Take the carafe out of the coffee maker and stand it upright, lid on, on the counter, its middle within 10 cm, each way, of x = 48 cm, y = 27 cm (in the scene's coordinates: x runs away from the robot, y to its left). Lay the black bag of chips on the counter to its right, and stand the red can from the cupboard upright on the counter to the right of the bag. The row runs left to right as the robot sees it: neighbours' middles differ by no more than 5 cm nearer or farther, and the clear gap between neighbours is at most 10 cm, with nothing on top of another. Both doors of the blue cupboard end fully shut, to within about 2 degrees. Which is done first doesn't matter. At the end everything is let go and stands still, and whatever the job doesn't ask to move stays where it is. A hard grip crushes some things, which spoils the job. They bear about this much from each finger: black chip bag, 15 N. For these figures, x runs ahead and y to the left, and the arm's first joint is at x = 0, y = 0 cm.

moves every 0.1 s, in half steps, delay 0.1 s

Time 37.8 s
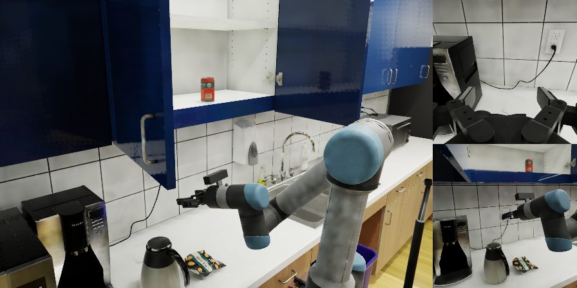C516 R474619513424530558561503579085

R535370573491512490500
R536370575489512489500
R535370573491512490500
R537370573491514490500
R535370573491514490500
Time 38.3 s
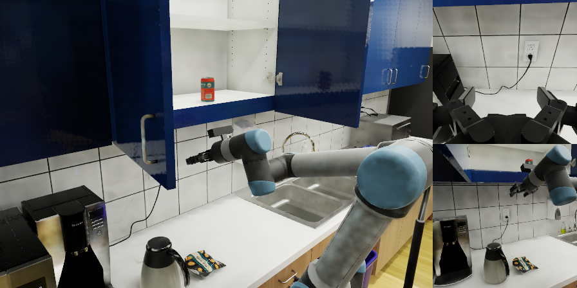C516 R482590530433541562569504572085

R537370573491512490500
R535370573491512490500
R537372572491512490500
R535372573489512489500
R537374573489512489500
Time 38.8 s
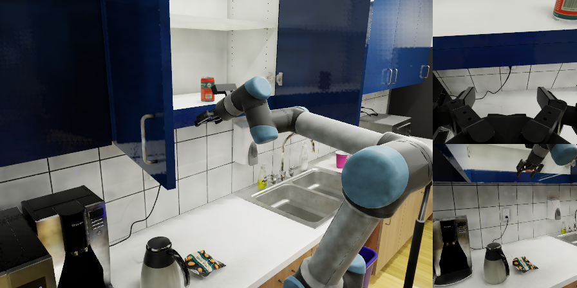C516 R490561547443552564576503565085

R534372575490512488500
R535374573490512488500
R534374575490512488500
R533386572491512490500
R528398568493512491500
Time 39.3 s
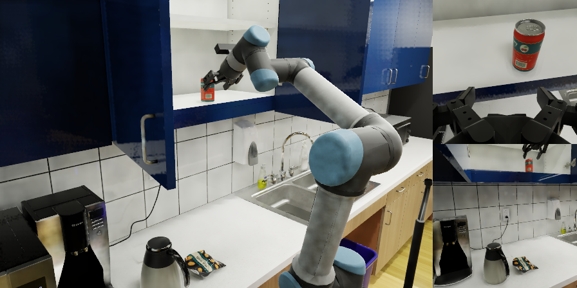C516 R498532564455563564582502557085

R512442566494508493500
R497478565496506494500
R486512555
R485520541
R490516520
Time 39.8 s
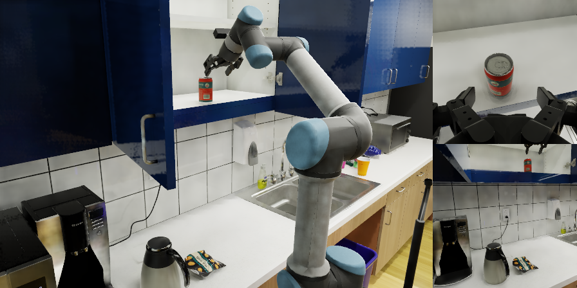C516 R498524578461567563585500552085

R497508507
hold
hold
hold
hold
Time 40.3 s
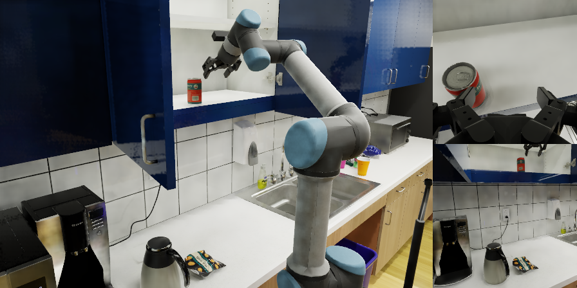C516 R497525579461567563585500552085

hold
R489500489
R478500479
R452502457
R438504443
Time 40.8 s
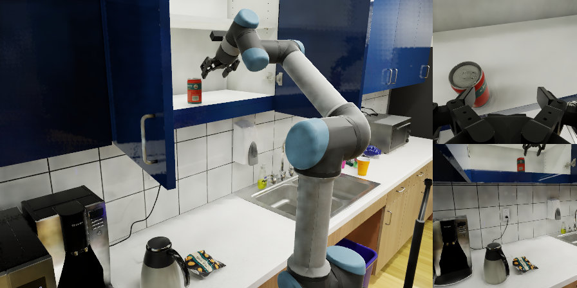C516 R495525577461567564585500552085

R432512449
R437520468
R450534503
R459542523
R470548540
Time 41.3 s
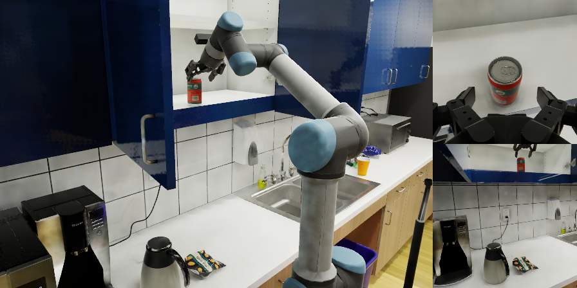C516 R482529570461567564585500552085

R470548540
R475542538
R479536533
R489522519
R495512509
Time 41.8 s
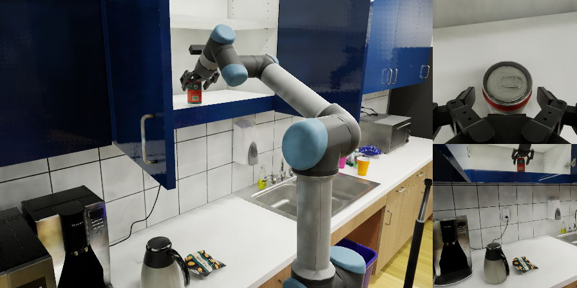C516 R477537578461567564585500552085

R497504501
R497504501
R499504502
hold
hold
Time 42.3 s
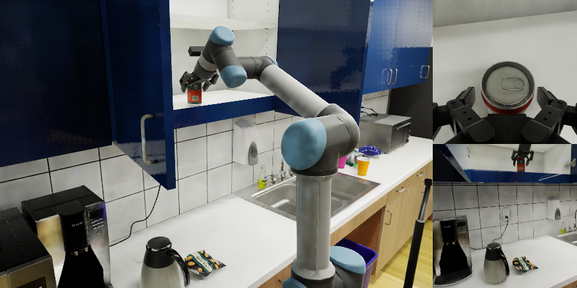C516 R476539578461567563585500552085

hold
hold
R500500500500500500460
R500500500500500500460
R500500500500500500460
R500500500500500500461
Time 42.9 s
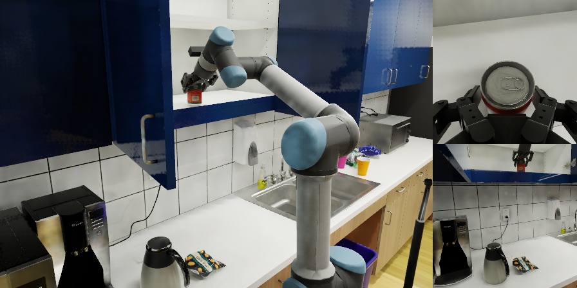C516 R476539578461567563585500552062

R500500500500500500476
R500500500500500500476
R500500500500500500476
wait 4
R504486495
R508472490
R528470470
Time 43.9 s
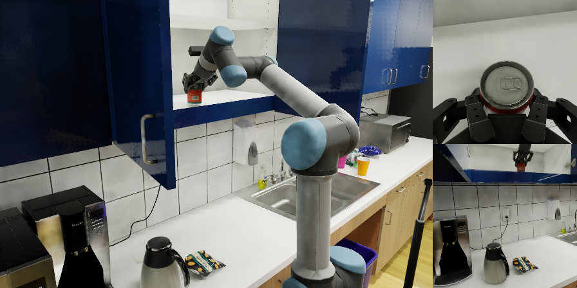C516 R477538578462567563585500552054

R545478453
R576488422
R594492403
R596506401
R585516414
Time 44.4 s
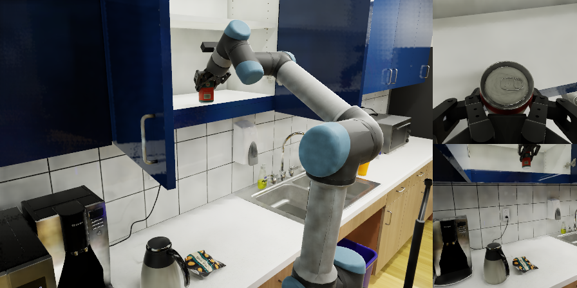C516 R490535563462567563585500552054

R560554448
R543582471
R525620496
R519634505
R517648511
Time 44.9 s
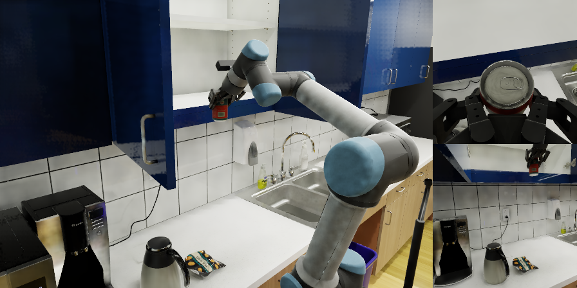C516 R502554555462567563585500552054

R517646511
R515646510
R515646510
R515646510
R517648513
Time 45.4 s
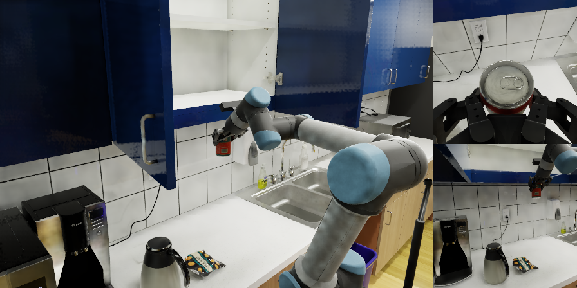C516 R505589557462567563585500552054

R515646512
R515648512
R515650512
R516650514
R516650514
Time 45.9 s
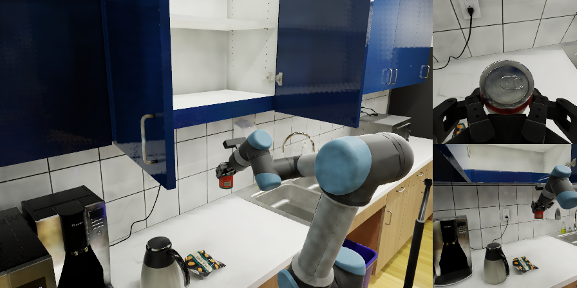C516 R508624560461567563585500552054

R514650514
R515652512
R515652512
R517652513
R514652514
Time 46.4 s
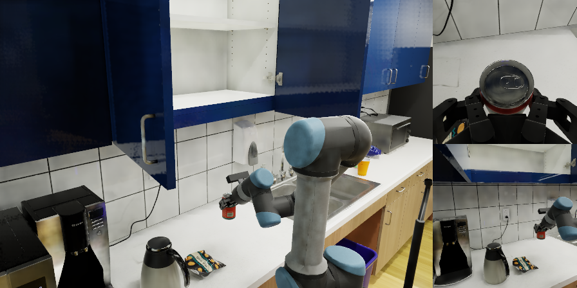C516 R512659563461567563585500552054

R515646512
R513638511
R510600508
R506568507
R503526503
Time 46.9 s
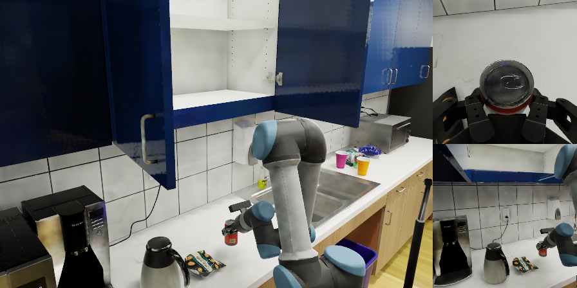C516 R514689566461567563585500552054

R503510503
R501496503
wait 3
R499512502
R499528502
R499538502
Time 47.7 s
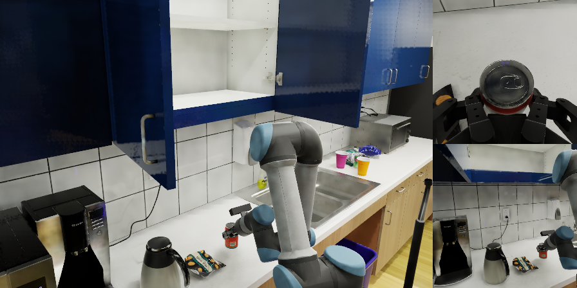C516 R515692566461567563585500552054

R499536502
R499528502
R499524502
R499512502
R499506502
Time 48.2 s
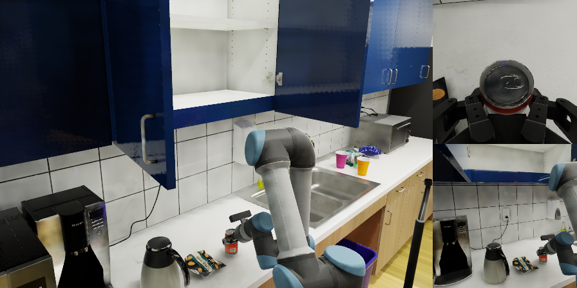C516 R515699566461567563585500552054

hold
hold
R500500500500500500531
R500500500500500500531
R500498500500500500531
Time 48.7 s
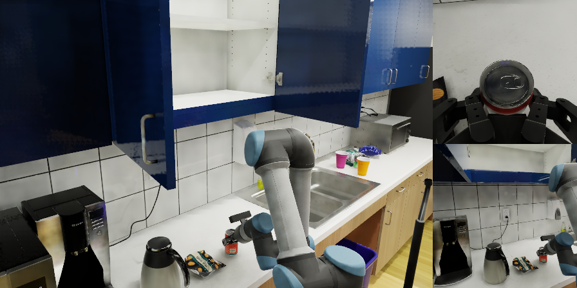C516 R515700566461567563585500552058

R501498498500500500522
R501498498500500500511
hold
R505482493
R506466489
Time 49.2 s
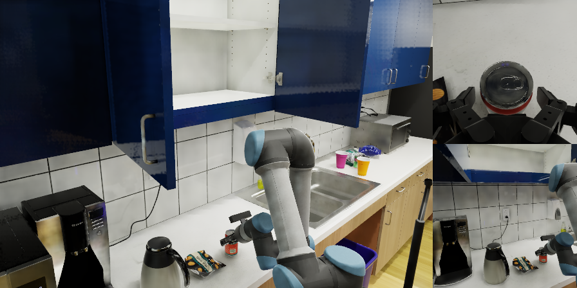C516 R515699566461567563585500552085

R514432480
R516410474
R530392483506500500500
R539394498511502500500
R564406530524504498500
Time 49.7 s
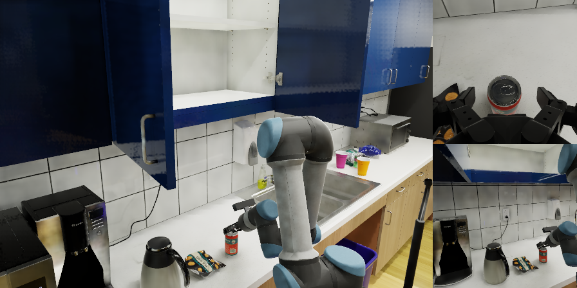C516 R519682562461566565585499552085

R577416552533506497500
R589424570539506498500
R589422570539508498500
R592422568541508498500
R593422566542508496500
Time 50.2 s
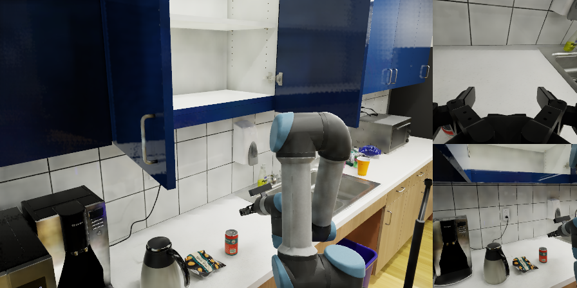C516 R537662575466546582588484545085

R593420565544508497460
R594418563542508496460
R594416556544508497460
R595414555544506497460
R596410546544506497460
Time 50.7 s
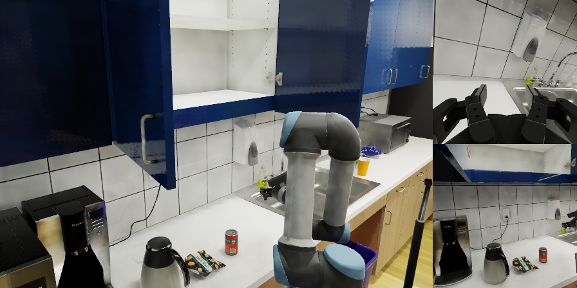C516 R558642590472515595589468531048

R597408543543508499460
R597406532543508499471
R597406526546508498486
R600406514546508498500
R600408507546508498500
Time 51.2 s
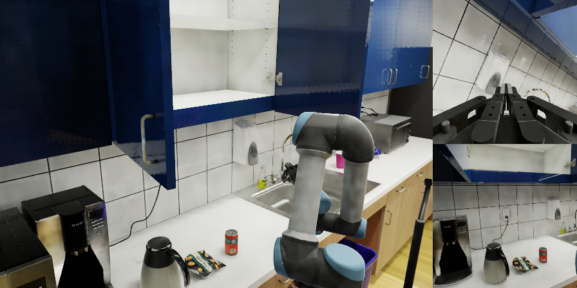C516 R581620597478480595590458512001

R600408501546508498500
R599408496548508497500
R600410488548508498499
R600412484548508498499
R601412480548508498499
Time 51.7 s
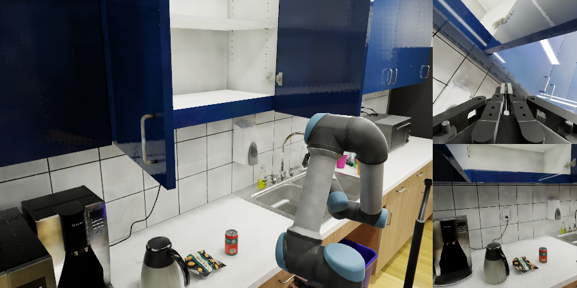C516 R604598596483446582589455489001

R602412478550508497499
R589422478543508499499
R577430477537506499499
R541434481523504500499
R515430482513502499499
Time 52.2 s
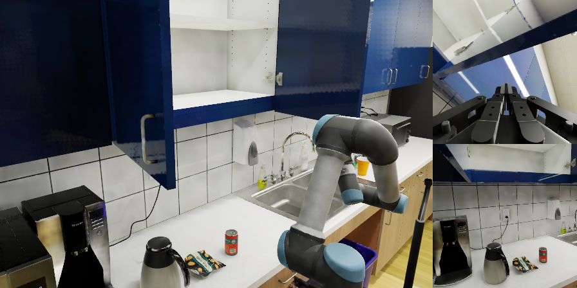C516 R623580591486422560587461469001

R492438486
R488446487
R489470494
R495488496
hold
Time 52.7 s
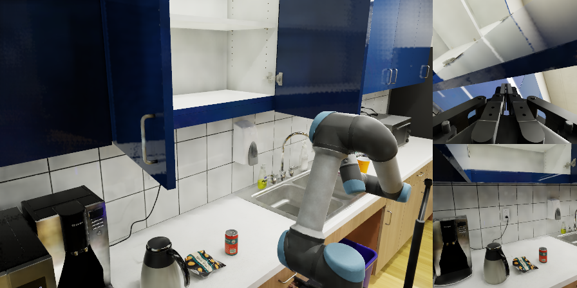C516 R623568589486419557586462467001

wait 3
R489500494
R481500489
R467500479
R463498473
R447496463
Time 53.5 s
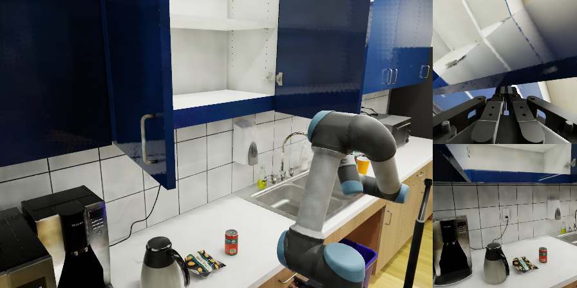C516 R619569586486420558587462468001

R437496457
R416496452
R404496449
R381496452
R371494456
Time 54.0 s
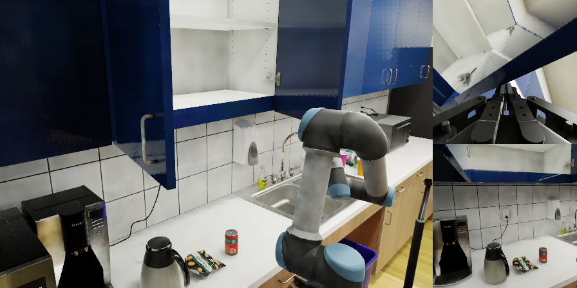C516 R602568577486420558587462468001

R359494467
R358494475
R354496491
R354496501
R361498519
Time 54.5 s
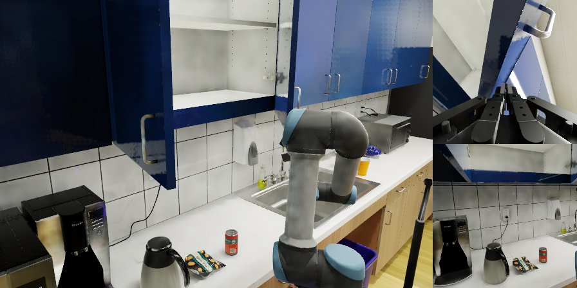C516 R570567571486419558586462467001

R366498527
R382498537
R393498541
R414498543
R423500542
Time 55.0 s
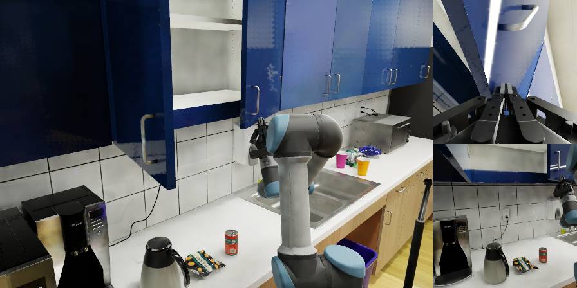C516 R542567578486419557586462467001

R439500539
R446500537
R456500533
R462500528
R469502525
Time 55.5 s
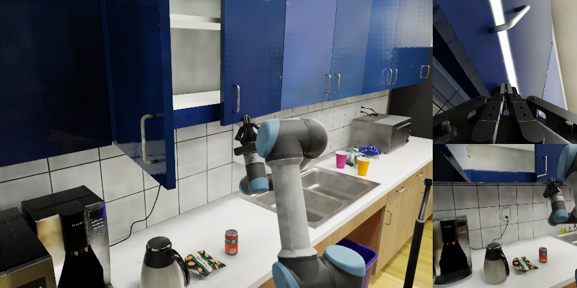C516 R529566586486419557586462467001

R475502521
R486502514
R493500506
hold
hold
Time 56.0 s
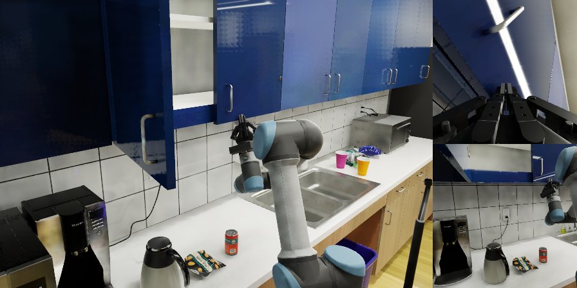C516 R526566589486419558586462467001

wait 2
R499508485
R497514469
R494528425
R489538391503502499499
R472534364507508494499
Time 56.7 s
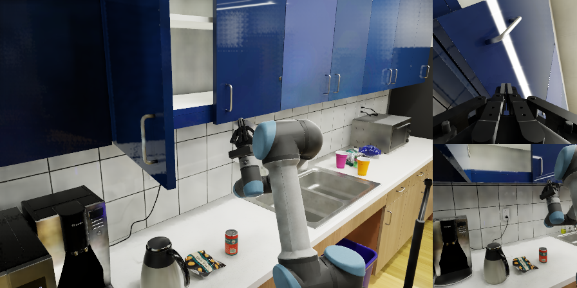C516 R525570581486420558586461467001

R455522362511512489499
R441508361513516483499
R436504363516518480499
R431502363517520478499
R431502365517520478499
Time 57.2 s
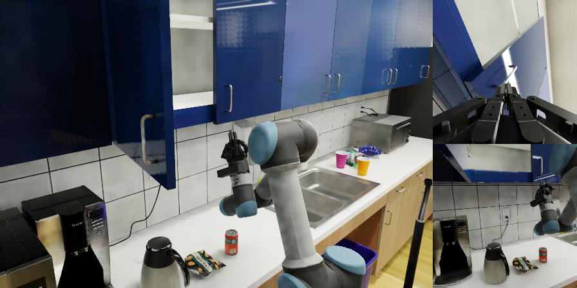C516 R513575550482416552577456455001

R431502365516520480499
R432502366516520480499
R432504366516518480499
R432504366516518480499
R432506368516518480499
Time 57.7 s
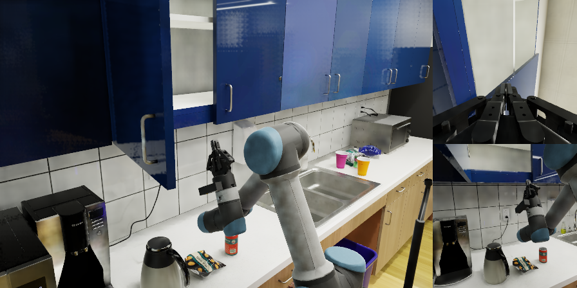C516 R497575519476414544561451438001

R432506368516520480499
R431506370517520478499
R430504367517520478499
R429504369514520480499
R429506369514520480499
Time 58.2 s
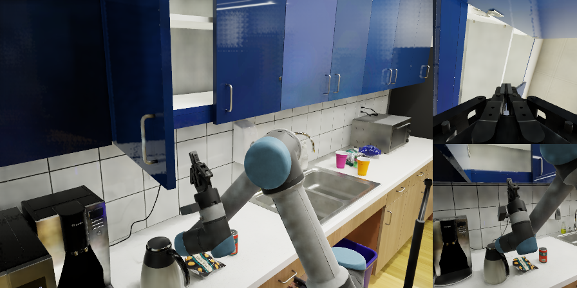C516 R480576489468413537542452423001

R429506369516520480499
R429506369517520478499
R429506369516520480499
R429508369514520480499
R429508369516518480499
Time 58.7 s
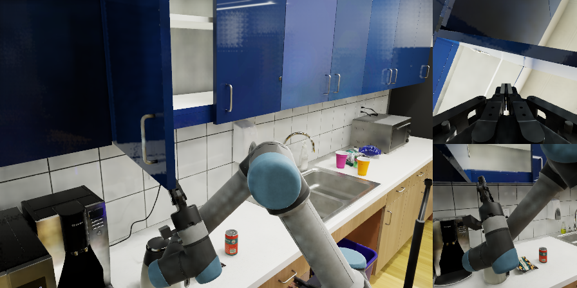C516 R464577459459415533521457412001

R429506369515518478499
R441502390513516481499
R452500410510514485499
R480478452507508492499
R498458478504504495499
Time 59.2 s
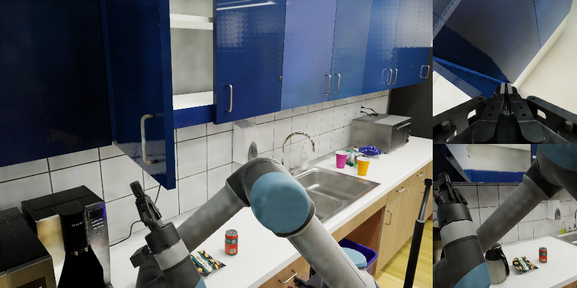C516 R451578433451418530504464407001

R513446500
R515450506
R512470507
R507486505
hold
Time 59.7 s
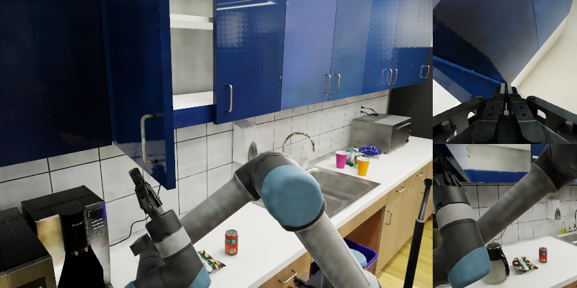C516 R452569433450418529502465406001

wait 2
R511498506
R519498511
R527498514
R529498515
R537498522
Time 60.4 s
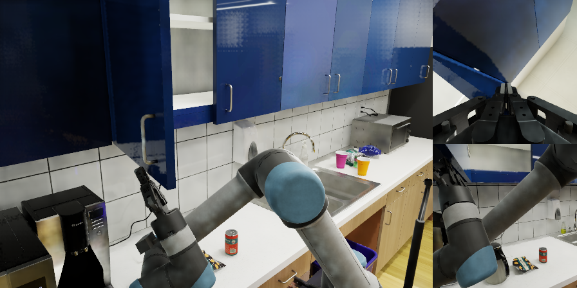C516 R455569434450418529502465406001

R545498528
R558496539
R566496546
R576496565
R583496576
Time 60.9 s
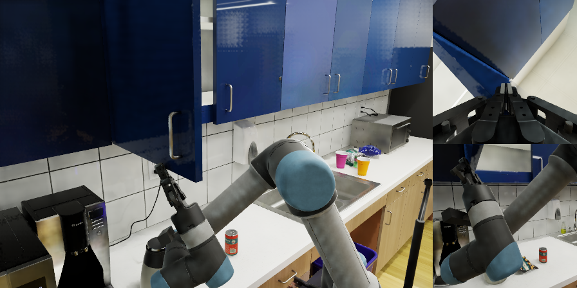C516 R467568443450418529502465406001

R585496593
R584494602
R577494614
R571494620
R557496628
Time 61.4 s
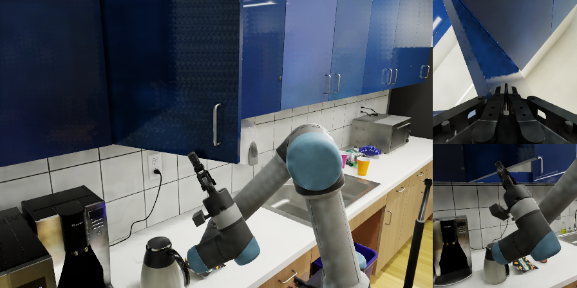C516 R485568465450418529502465406001

R547496631
R533498634
R524498637
R509498638
R499496640
